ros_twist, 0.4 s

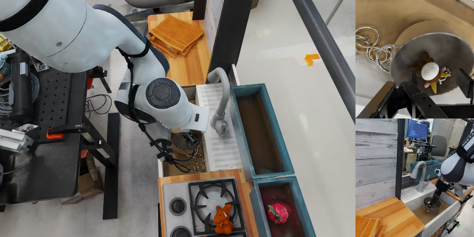R 633 -58 -25, 17 15 -97, -47 88 5, 58. Camera 589 -370 701, 2 45 -89, 100 -6 -1

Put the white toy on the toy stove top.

twist: {linear: {x: 0.002, y: 0.004, z: -0.026}, angular: {x: 0.00, y: 0.00, z: 0.00}}
gripper: {position: 0.058}
